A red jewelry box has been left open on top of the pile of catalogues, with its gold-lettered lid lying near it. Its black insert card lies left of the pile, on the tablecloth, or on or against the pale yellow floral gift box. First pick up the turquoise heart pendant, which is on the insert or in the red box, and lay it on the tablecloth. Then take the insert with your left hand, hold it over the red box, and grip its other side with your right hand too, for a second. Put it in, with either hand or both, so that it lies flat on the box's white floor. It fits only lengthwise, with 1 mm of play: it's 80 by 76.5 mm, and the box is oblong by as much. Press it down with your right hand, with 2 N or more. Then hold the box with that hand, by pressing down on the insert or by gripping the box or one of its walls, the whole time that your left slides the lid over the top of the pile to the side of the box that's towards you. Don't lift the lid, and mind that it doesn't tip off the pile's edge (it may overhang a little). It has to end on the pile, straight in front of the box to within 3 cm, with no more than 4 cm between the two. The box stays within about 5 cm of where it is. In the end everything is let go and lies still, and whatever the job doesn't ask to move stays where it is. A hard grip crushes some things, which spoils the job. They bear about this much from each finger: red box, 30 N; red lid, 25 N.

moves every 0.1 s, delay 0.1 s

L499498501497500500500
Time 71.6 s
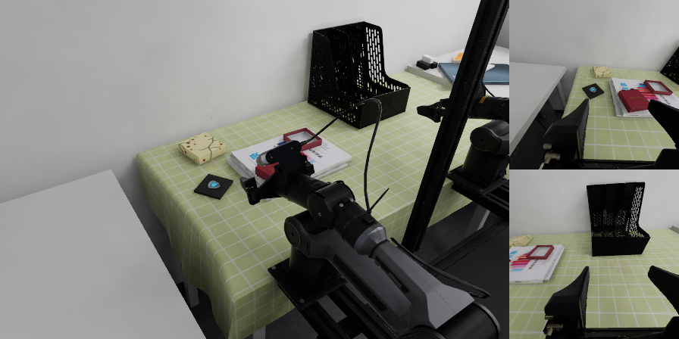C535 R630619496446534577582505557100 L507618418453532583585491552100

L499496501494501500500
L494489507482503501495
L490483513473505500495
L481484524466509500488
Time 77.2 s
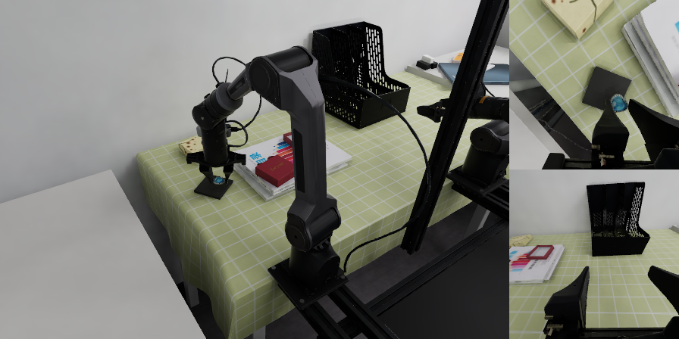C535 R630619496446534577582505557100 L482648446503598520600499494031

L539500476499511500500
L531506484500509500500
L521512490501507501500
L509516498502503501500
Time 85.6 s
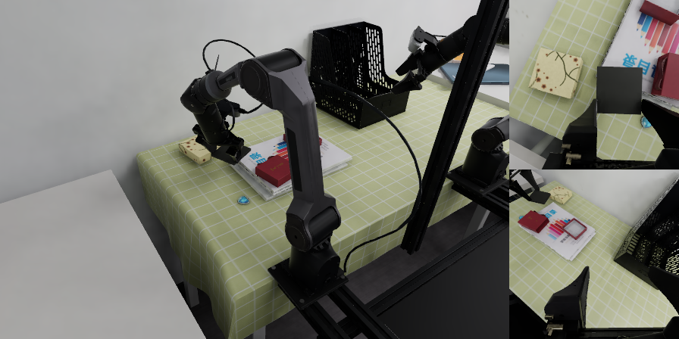C535 R599601501439574530530487594100 L487638465522592533583500444073

R419517505493459490500 L562491547505516494500
R418525502493458493500 L565492544505516493500
R420533497493458497500 L570493540505516493500
R423540493492459499500 L573494537505517493500
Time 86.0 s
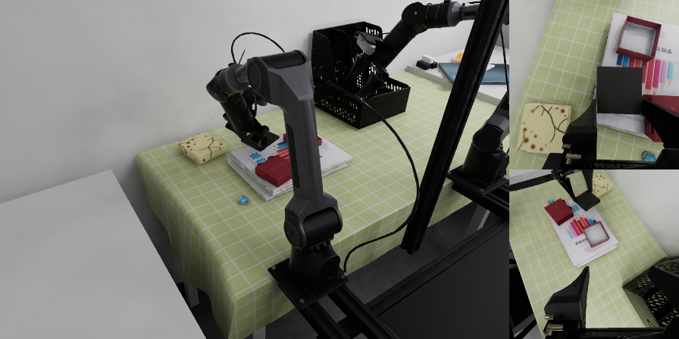C535 R572609505444583495484495599100 L507637480534588532571499429073

R439538489493466501500 L571495531504516493500
R454533487494473502500 L567495525504515493500
R474518490496483502500 L548494516503511495500
R486506493498490502500 L532493510502507496500
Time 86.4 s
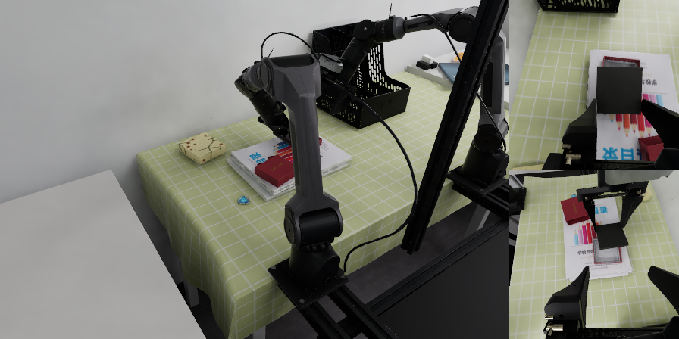C535 R552623503450582470451502587100 L530638490545585529557498418073

R494499495499495502500 L516493505501504497500
R497496496499497502500 L507493503
R498497496 L505493501
R498497497 L504492501
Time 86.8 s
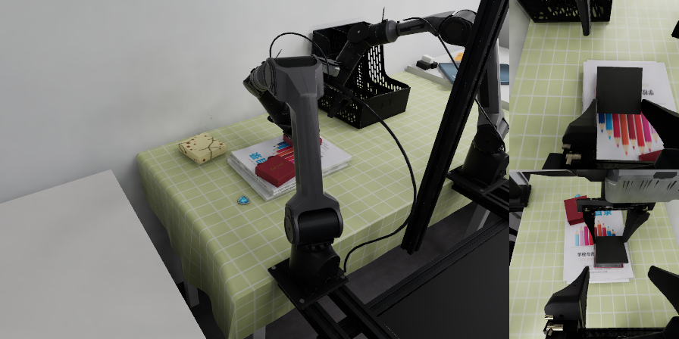C535 R550624503451581467447502585100 L535639492547584527554497416073

R498498497 L504492501
R499498497 L503493501
R499499498 L502495501
L501497500
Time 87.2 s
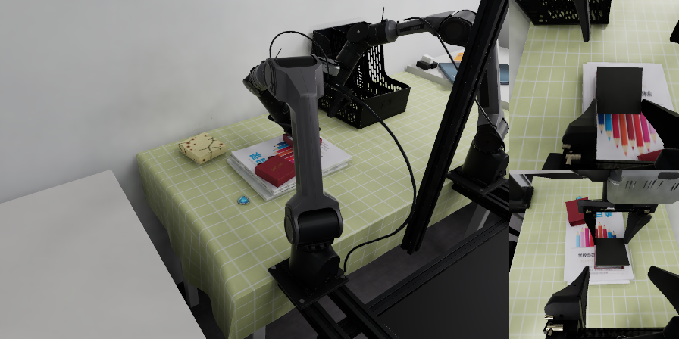C535 R550623502451580466446502584100 L535637492548583527553497415073

L500498500
L500498500
hold
hold
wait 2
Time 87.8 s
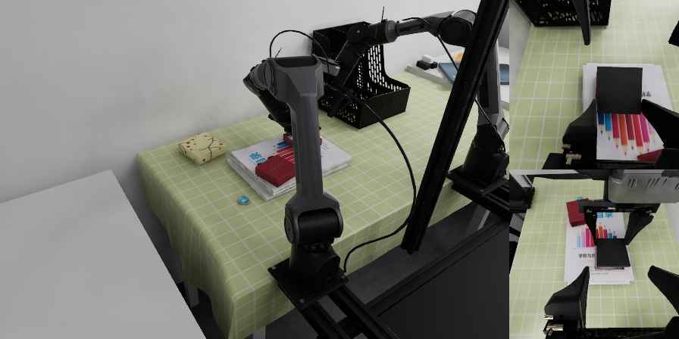C535 R549623502451580466445502584100 L535637492549583527553497415073

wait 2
R500503501
R499506501500501501500
R495513499
R492519497
R490524495
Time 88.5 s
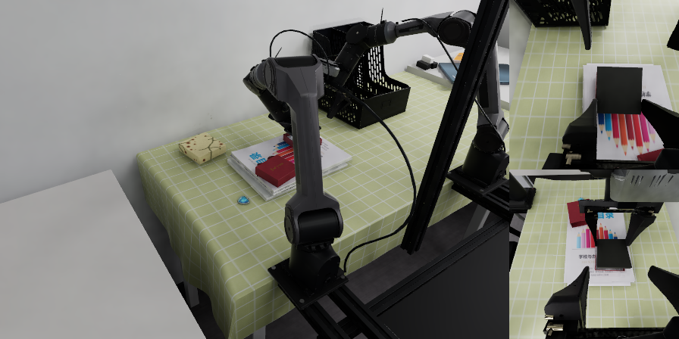C535 R548625501450579465445502583100 L535637492549583527553497415073

R489525494
R489523495
R489522495
R493516497
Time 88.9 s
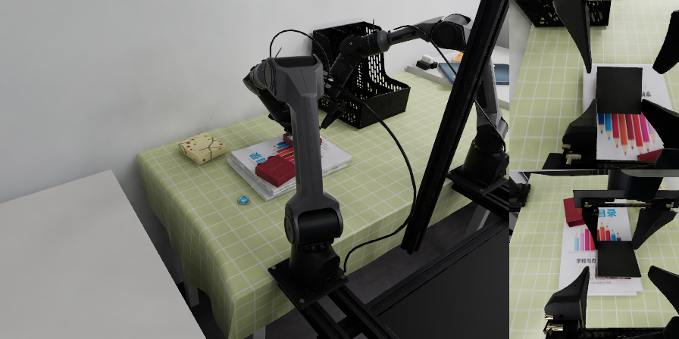C535 R545632499450579465445502583100 L535637492549583527553497415073

R497511499
R500506501
R501504502
R501504502
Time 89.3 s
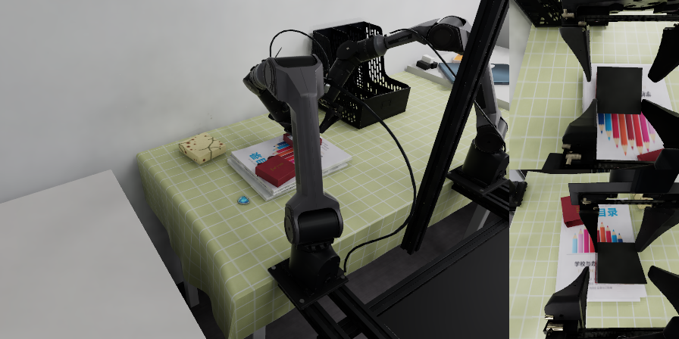C535 R543634498450579465445502583100 L535637492549583527553497415073

R501504502
R501504501
R501503501500501500494
R501501500500500501494
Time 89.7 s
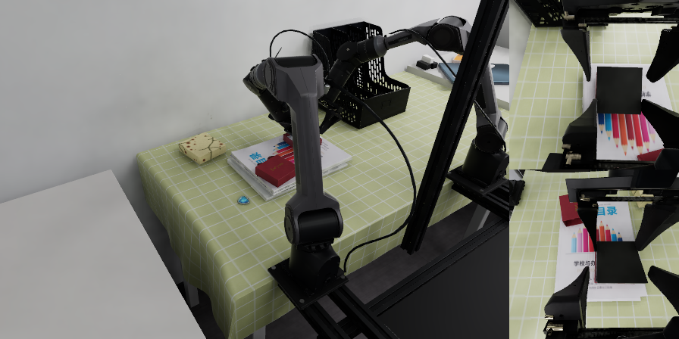C535 R543635498450580466446502584099 L535637492549583527553497415073

R500500500500500501488
R500500500500500500488
R500499501500500500488
R500499501500500500488
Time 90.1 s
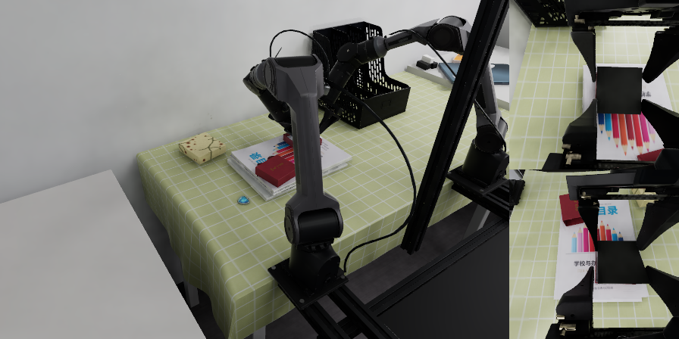C535 R543635498450579465445502584083 L535637492549583527553497415073

R500499501500500500488
R500499500500500500489
R500499500500500500494
R500499500500500500494
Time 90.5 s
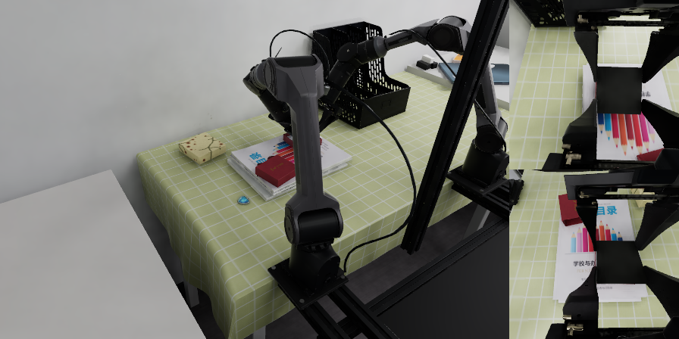C535 R543635498450579466446502584076 L535637492549583527553497415073

R500499500500500500494
R500499500500500500504
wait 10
L500500500500499500528
L500500500500499501528
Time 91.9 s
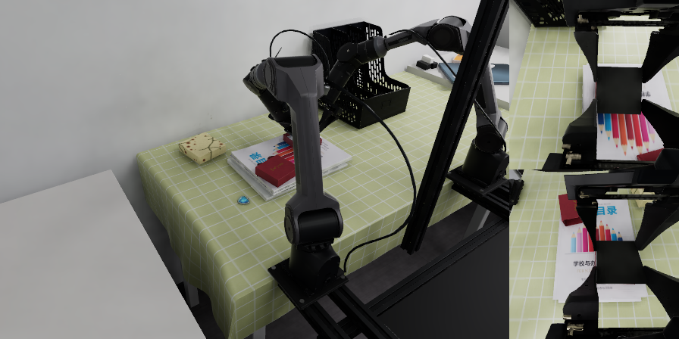C535 R543635498450579466446502584076 L535637492549583527553497415079

L500501501500499500516
L499500501
L496495498
L493490496
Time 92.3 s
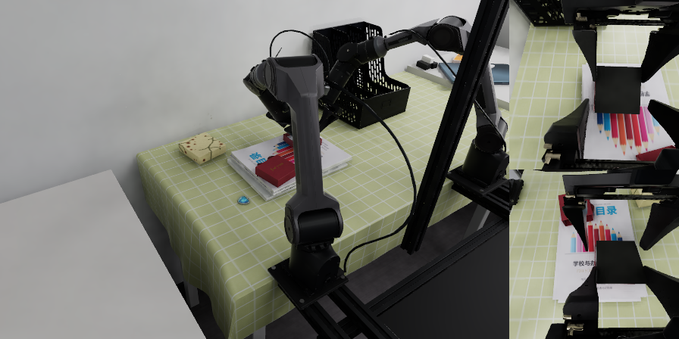C535 R543635498449579466446502584076 L536637491549583527553496415099

R500500500501500500500 L484491486501499499500
L475494475502497498500
R501498500507501500500 L471501467502496496500
R502496500512502500500 L471506466503496495500
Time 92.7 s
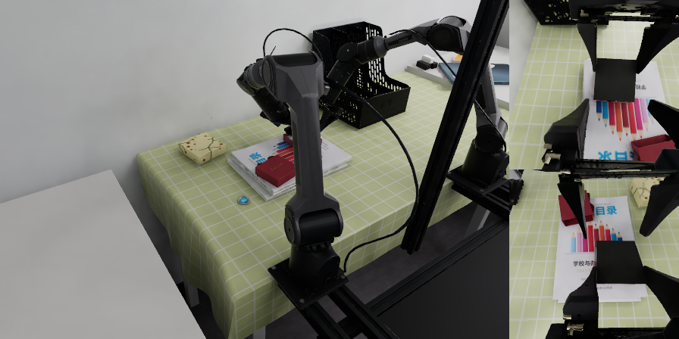C535 R543635498450579466446501584076 L530634487549582530556497417099

R503496500516502500500 L474507471504496495500
R503498501517503500500 L477507475504496496500
R504500501515503500500 L485503485503498498500
R503500502513502500500 L492501494
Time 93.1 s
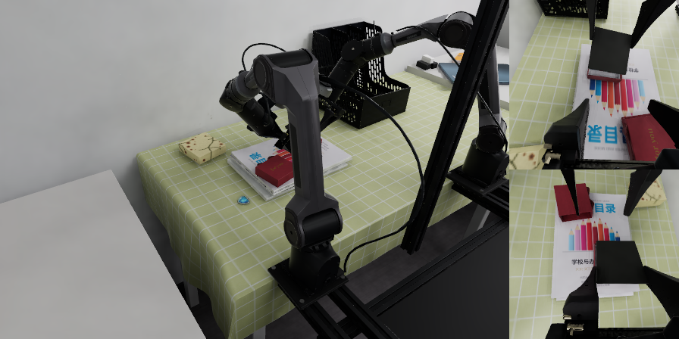C535 R544633497449584479447488584076 L522637476552578534560496420099

R502501502508502500500 L497499499
R502502502505501500500
R502503502
R501503501
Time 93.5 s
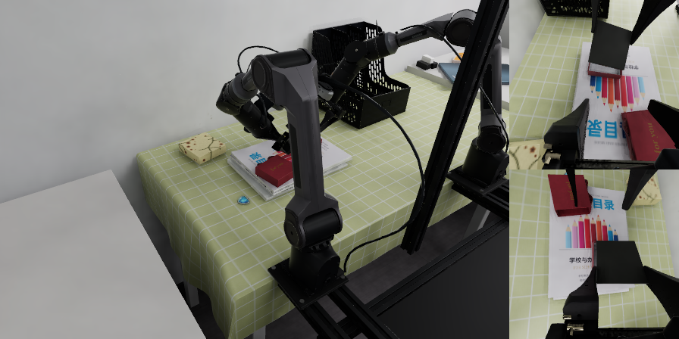C535 R544632497449585487447481583076 L521637476552578536560497420099

R501502501
R501502501
R501502501
hold
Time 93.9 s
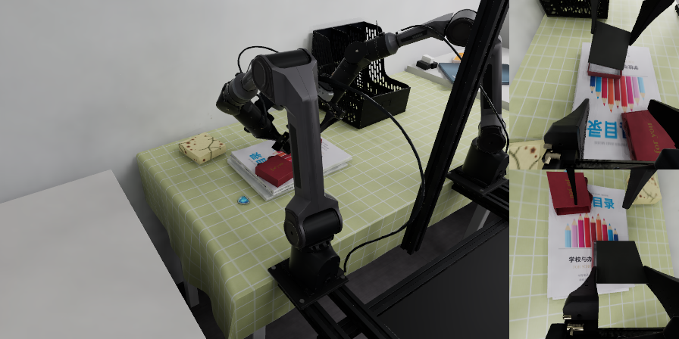C535 R544633498449585488448481583076 L521637476552578536560497420099

hold
hold
hold
R500501500501501499500
R500503500503501499500
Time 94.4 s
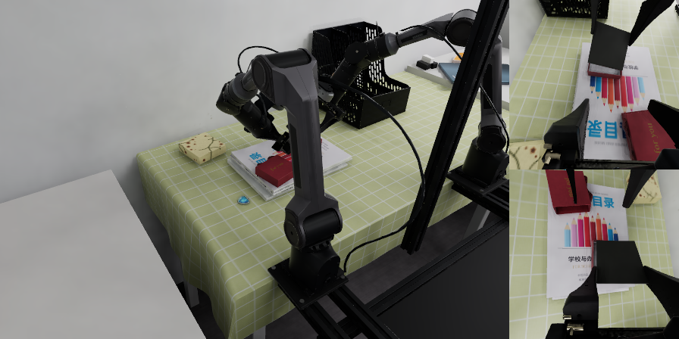C535 R544633498449585488448480583076 L521637476552578536560497420099

R500507500503501499500
R500510500503501499500
R500510500
R500510500
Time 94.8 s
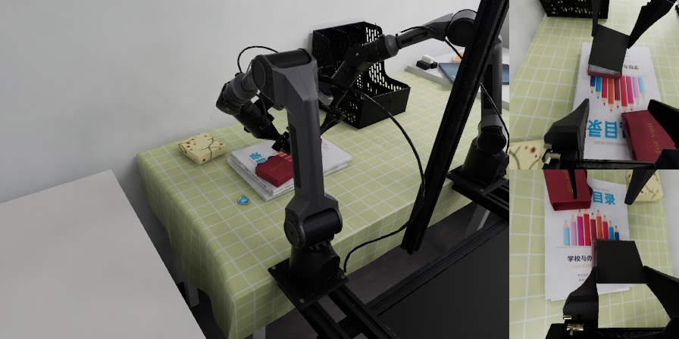C535 R544635497450586492448478583076 L521637476552578536560497420099

R500508501
R500507501
R500506500
R500506499
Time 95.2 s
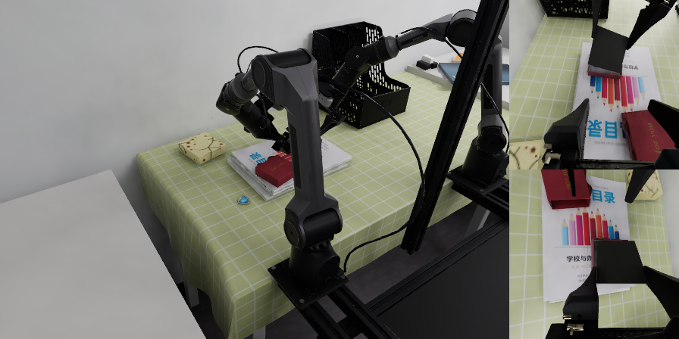C535 R545636498449586493449477583076 L521637476552578536560497420099

R501506498
R501506496
R501505495
R501503495
R501502496497500498500
R500502497495500497500
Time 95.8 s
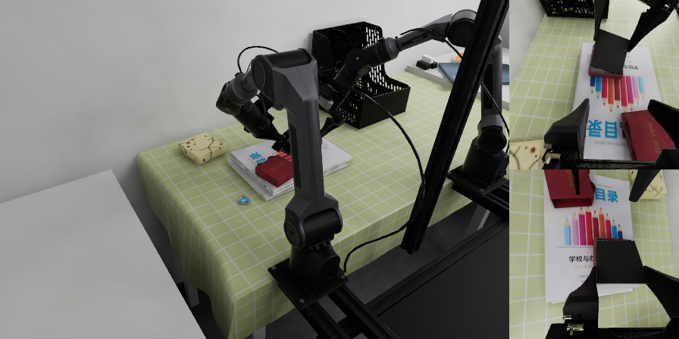C535 R545637496450586493449477583076 L521637476552578536560497420099

R500503497491501495500
R500504497487500493500
R500505499486501492500
R500504500485501492500
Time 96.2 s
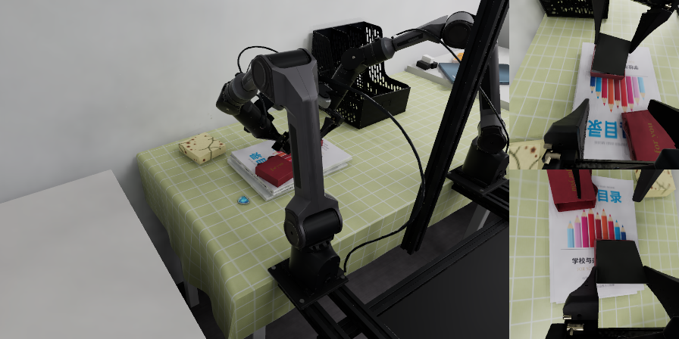C535 R544638495454588486447486584076 L521637476552578536560497420099

R500503499489501494500
R500501499492501497500
R499502499495501499500
R497505499496501500500
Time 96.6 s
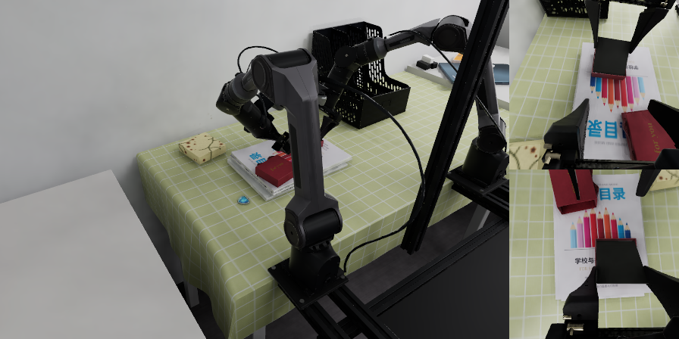C535 R544639495459589478447497585076 L521637476552578536560497420099

R496507499497501500500
R494507499497501501500
R495506499
R494505499
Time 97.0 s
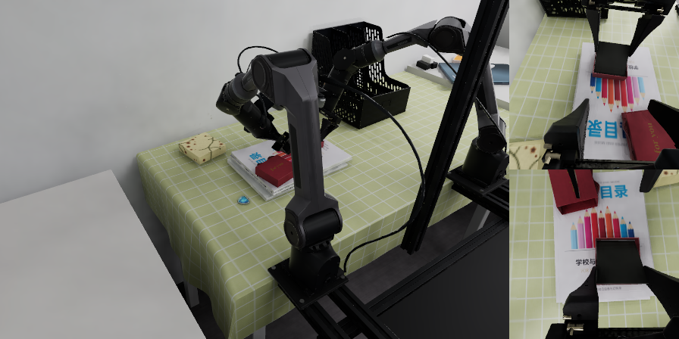C535 R544641495460588476448500586076 L521637476552578536560497420099

R495503500
R496503500
R497503500
R497503501
R497503501
R497503501
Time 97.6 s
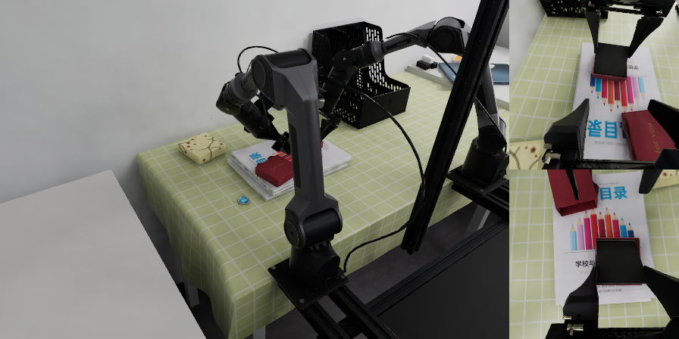C535 R543641494459588476448500586076 L521637476552578536560497420099

R498502500
R499502500
R500502500
hold
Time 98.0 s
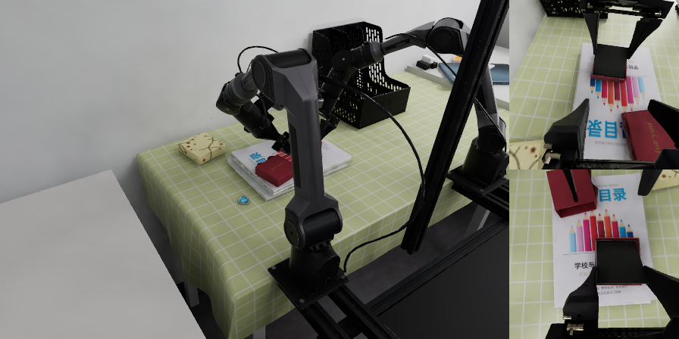C535 R543641494458587475449500586076 L521637476552578536560497420099

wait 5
R500501499
R499501499500500500518
R499501499500500500518
R499499500500500500510
R499495500
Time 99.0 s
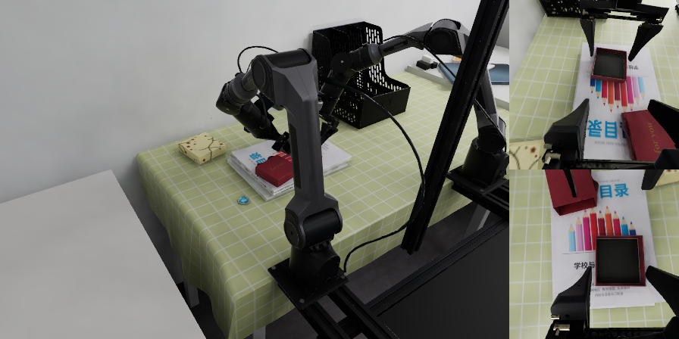C535 R543644494460588474449501586092 L521637476552578536560497420099

R498492500
R498492500
R499493501
R499493500
R499494500
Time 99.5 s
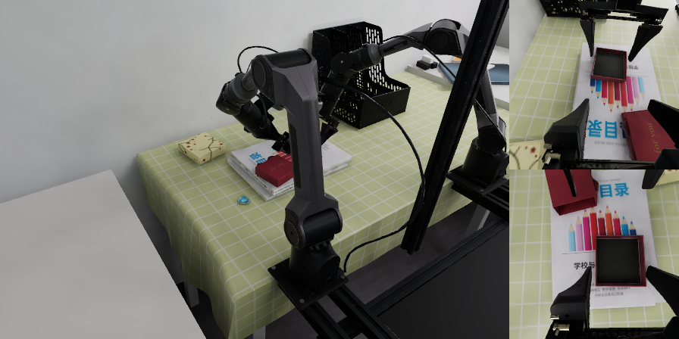C535 R543643494459588475449501586092 L521637476552578536560497420099

R499497500
hold
hold
hold
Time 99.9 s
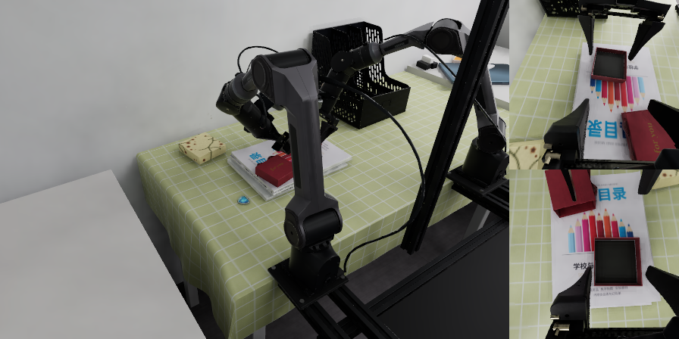C535 R542642495458587475449500586092 L521637476552578536560497420099

R501497500 L500500499499499500500
R500494500 L501500498
R499490499499499502494 L504501493493496500500
R499488498497499504494 L506501489488493501500
R498491496492498509488 L508502481480487502500
R495494494488497513488 L512502475475483504500
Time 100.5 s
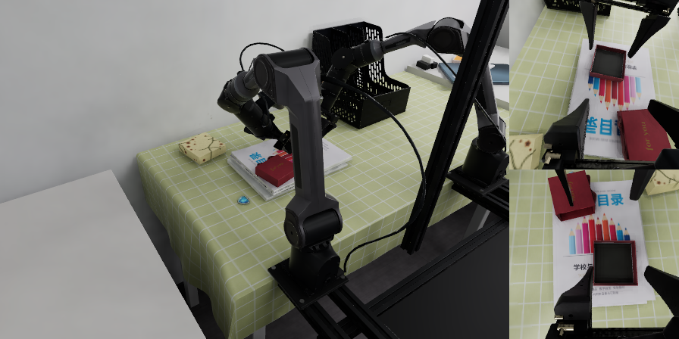C535 R541639494456586474448499585085 L521636473550580533565491424099

R496498495487497514488 L510502471473478506500
R497501494487497514488 L508501469473475508500
R500506495490498509488 L504500470475472510500
R502510496493499504488 L501500472477471512500
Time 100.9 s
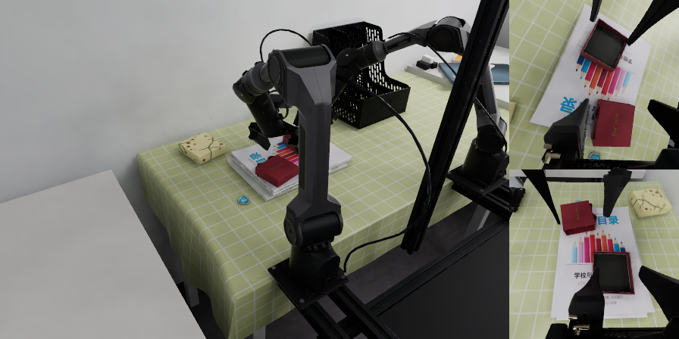C535 R539636493443574464445499584066 L525636465538591518582477447099

R503516497495500500488 L497500475482470514500
R504521498496500499488 L495500477485469516500
R504525498497500498488 L493499481490468517500
R504526500497501499488 L491499485494468518500
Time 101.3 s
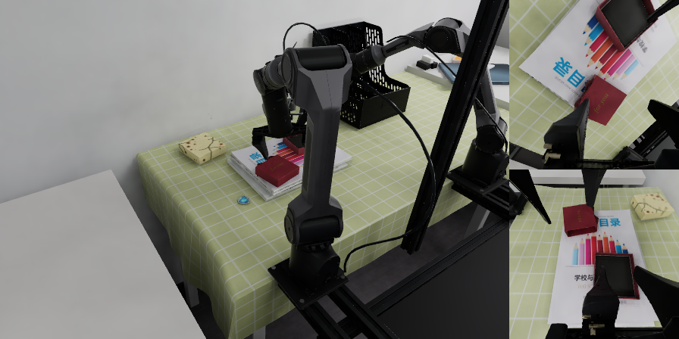C535 R538638492442571461444500583047 L525635456519598507597482482099

R503525501498502499488 L489499490499468518500
R503524501498502499491 L488499494503469517500
R503520502498502499495 L489499500509470516500
R503517502 L490499504512470516500
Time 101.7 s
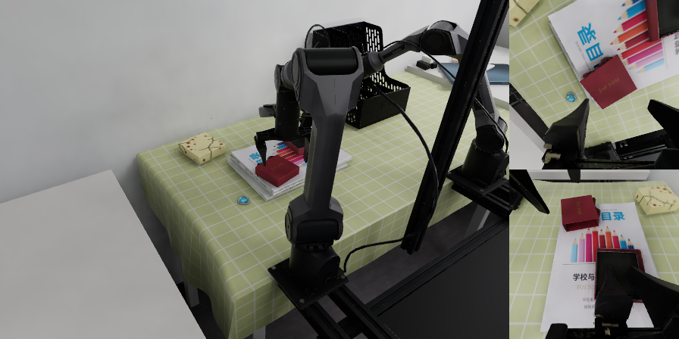C535 R539644492442571460444500583032 L522635450498600505598501519099

R503513502 L492499507516471514500
R504511502 L493499510519472512500
R504510502 L496499512521475509500
R504511502 L498498514523478506500
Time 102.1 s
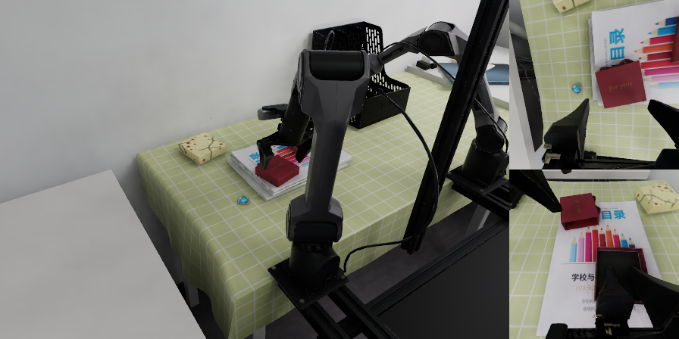C535 R538645492441571460444500583031 L519636449479597514585511551099

R504511502499502498500 L501497514521483504500
R504511502499502498500 L502497514518487502500
R504510502 L503497512512493501500
R504509501 L503497511509497500500
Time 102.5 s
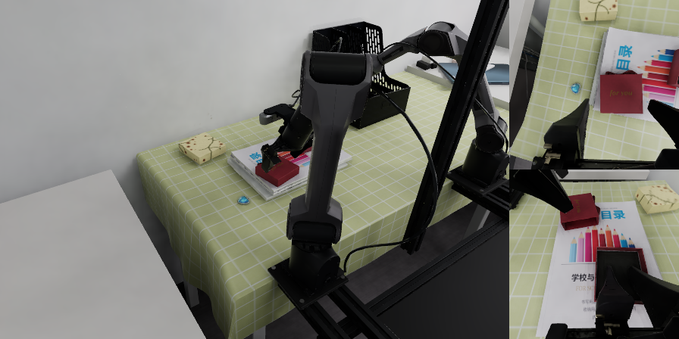C535 R538645492441570460445500583031 L518635451469591526571504570099

R504508501 L503497509506501500500
R504508500 L503498508504502500500
R504508500 L503498507503503500500
R504507500 L503498507503503500500
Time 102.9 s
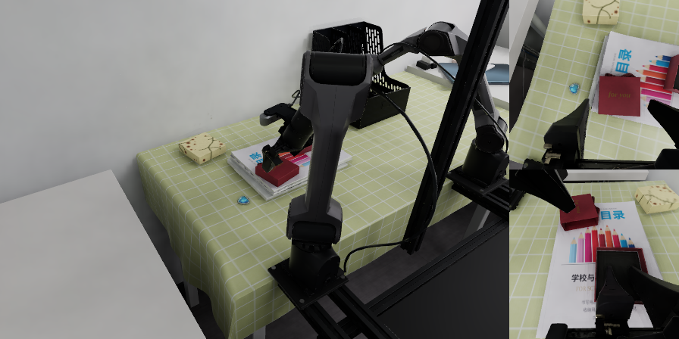C535 R538645492440570460445501584031 L518635451468590529569502572099

R504507500 L503499506502502501500
R503506500 L502499504
R503506500
R503505500
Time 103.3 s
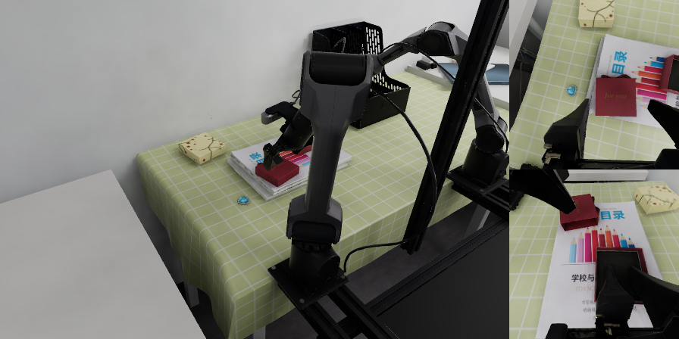C535 R538645492440570460445501584031 L519635453468589531571501571099

R503505500
R502505501
R502504501
R502504501
R502505500
R502505500
R502505501
R502504501
R502505501
R502505500 L499503500
R503505500 L499506501
R502505500 L500513501
R502504501 L500520500
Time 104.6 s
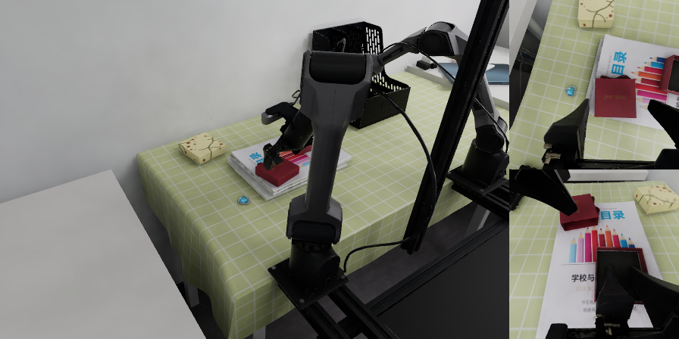C535 R538645492440570460445501584031 L519636454468589531571501571099

R502504501 L500525499
R502505501 L500526498
R502505501 L500523498
R502505500 L500521497
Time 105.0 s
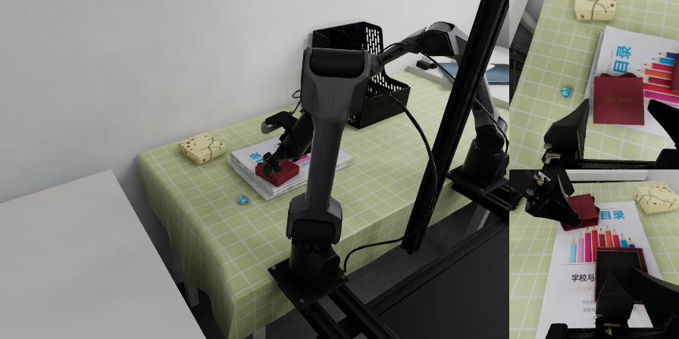C535 R538645492440570460445501584031 L519643454468589531571501571099

R502505500 L500514497
R502505500 L500508497
R502505501 L500504497500500499495
R502505501 L500503497499500499495
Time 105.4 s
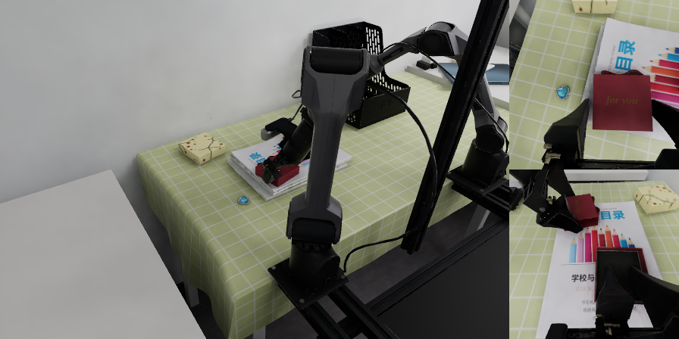C535 R538645492440570460445501584031 L519646454468589532571500571098

R502505500 L500502497499500500495
R502505500 L500501498499500500495
R502505500 L499501498500499500495
R502505500 L499501498500500500495
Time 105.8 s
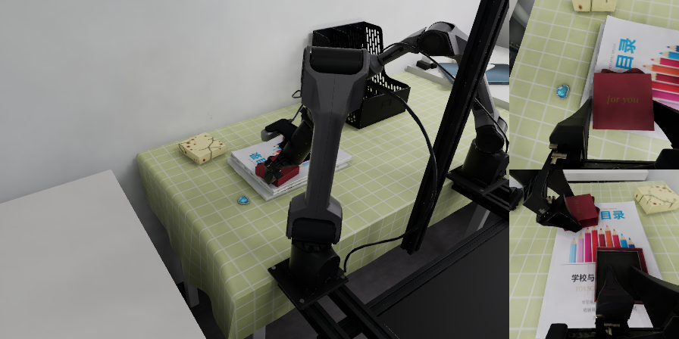C535 R538645492440570460445501584031 L519647454468589532571500570091

R502505501 L500500499500500500495
R502504501 L500499501500500500495
R502505500 L500499501500500500495
R503505500 L500499501500500500495
